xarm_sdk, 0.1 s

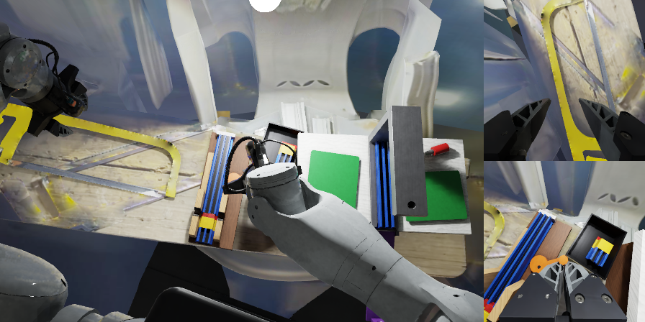R 339 87 45, 36 25 -90, 58 -82 0, 0. L 312 470 74, 2 -14 -99, -99 11 -4, 48. Camera 88 22 992, 27 10 -96, 35 -94 0
right.set_servo_cartesian([339.3, 86.6, 45.2, 179.8, -25.8, 35.4])
right.set_gripper_position(0)
left.set_servo_cartesian([312.1, 469.6, 74.2, -177.7, -7.6, -96.4])
left.set_gripper_position(521)

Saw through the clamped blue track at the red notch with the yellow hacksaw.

right.set_servo_cartesian([352.0, 100.4, 48.1, 180.0, -26.2, 35.3])
left.set_servo_cartesian([310.2, 495.3, 74.3, -178.1, -8.2, -90.5])
left.set_gripper_position(524)
